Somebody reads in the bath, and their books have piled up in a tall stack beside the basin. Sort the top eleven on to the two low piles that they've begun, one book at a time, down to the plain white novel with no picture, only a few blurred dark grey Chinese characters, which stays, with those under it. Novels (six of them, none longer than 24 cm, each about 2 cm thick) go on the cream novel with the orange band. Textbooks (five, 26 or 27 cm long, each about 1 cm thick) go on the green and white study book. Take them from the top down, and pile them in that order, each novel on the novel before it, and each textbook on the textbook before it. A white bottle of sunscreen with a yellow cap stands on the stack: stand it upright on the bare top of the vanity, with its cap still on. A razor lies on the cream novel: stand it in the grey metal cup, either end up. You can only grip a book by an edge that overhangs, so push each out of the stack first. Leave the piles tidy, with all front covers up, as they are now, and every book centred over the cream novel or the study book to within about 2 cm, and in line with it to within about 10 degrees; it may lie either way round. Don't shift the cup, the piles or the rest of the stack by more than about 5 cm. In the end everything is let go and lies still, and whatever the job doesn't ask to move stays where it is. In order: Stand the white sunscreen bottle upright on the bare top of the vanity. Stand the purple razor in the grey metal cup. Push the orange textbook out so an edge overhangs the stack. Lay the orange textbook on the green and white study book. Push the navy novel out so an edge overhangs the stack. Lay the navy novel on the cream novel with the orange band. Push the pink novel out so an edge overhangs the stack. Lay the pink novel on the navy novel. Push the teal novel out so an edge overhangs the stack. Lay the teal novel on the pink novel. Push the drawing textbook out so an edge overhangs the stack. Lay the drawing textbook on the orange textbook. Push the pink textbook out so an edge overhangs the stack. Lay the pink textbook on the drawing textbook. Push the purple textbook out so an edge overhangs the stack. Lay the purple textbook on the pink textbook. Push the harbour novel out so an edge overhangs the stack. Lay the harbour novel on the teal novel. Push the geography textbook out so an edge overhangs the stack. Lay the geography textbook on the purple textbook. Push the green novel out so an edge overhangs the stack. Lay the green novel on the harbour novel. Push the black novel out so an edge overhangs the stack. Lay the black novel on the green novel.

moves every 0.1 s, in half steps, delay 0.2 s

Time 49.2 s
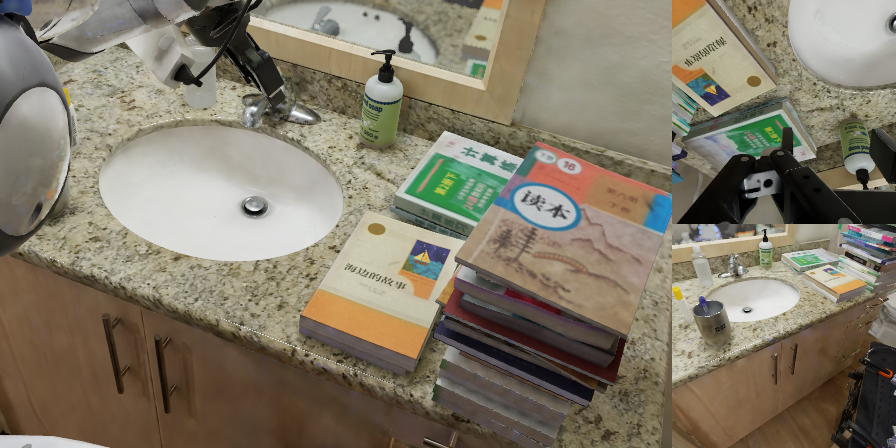C544 R491636453539589524443502582060e447555322

R583490496496514499500
R587490496496514499500
R590490496496514499500
R600490491494514501500
R587492494497512501500
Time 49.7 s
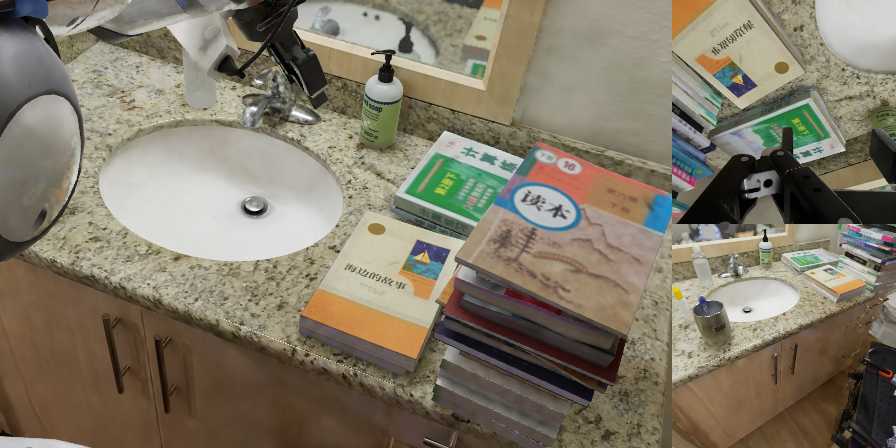C544 R505633450539590519450503587060e449556324

R589490493497512501500
R592490492496512499500
R602488489496512499500
R588492492496510499500
R590492491496510499500
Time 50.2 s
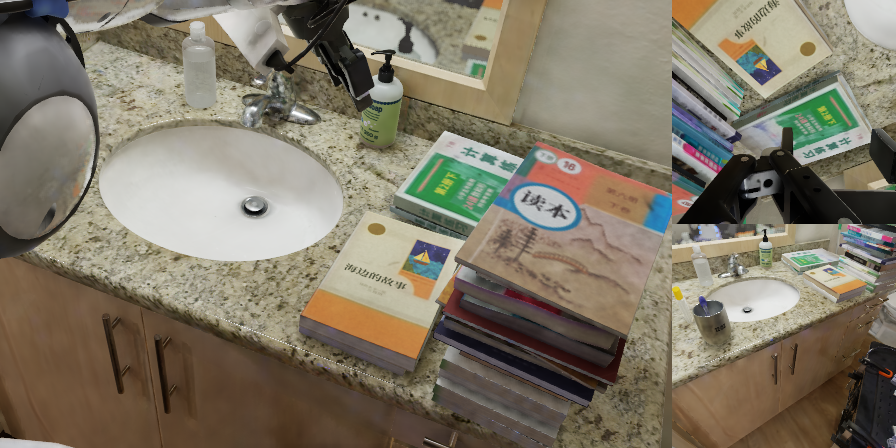C544 R519631447538591515455504589060e450556327

R594492489496510499500
R604490489496510499500
R590492491497510498500
R594494489497510498500
R596494488497510498500
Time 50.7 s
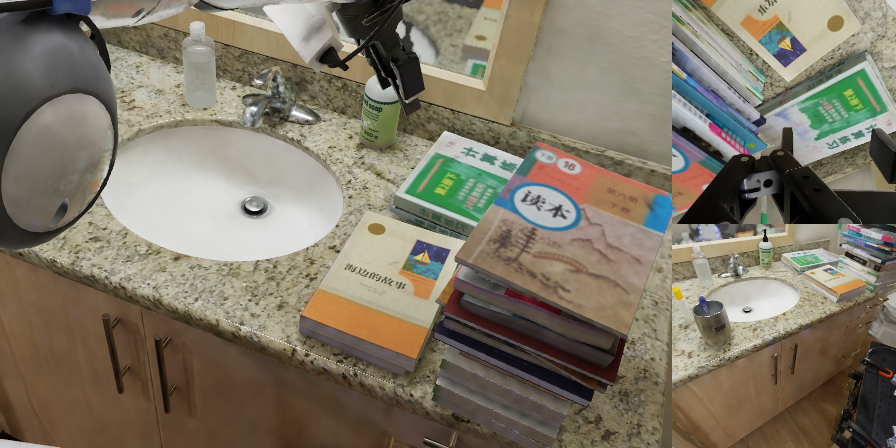C544 R534629444538592511460505591060e453557331

R605492484496510499500
R591494487496508499500
R596494488497508498500
R598494487497508498500
R609494482497508498500
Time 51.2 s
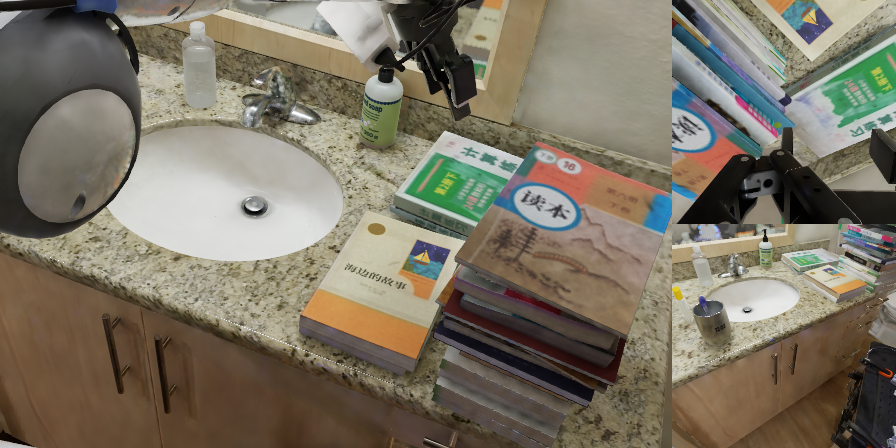C544 R548628441537592509463506593060e456559336

R595494485497508498500
R598494484497508498500
R599494483496508499500
R608494479496508499500
R596496483497506498500
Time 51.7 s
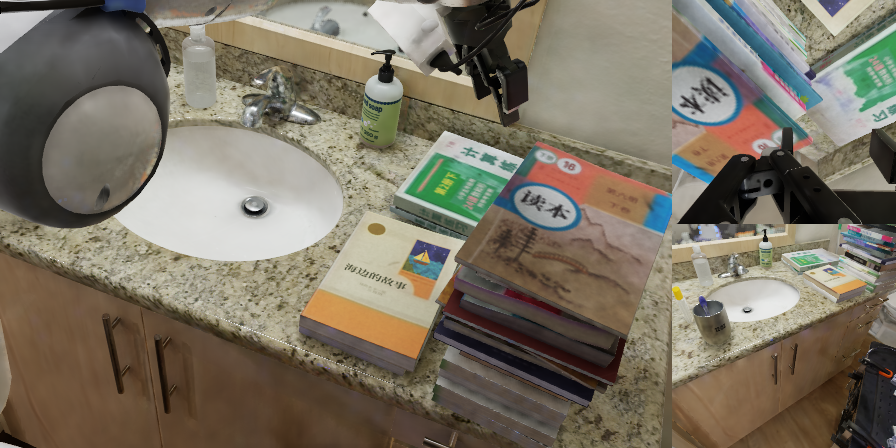C544 R562626437537593508465506594060e460562341

R602496482497508498500
R604496481497508498500
R611494479497508498500
R597496481495508497500
R601498479495508497500
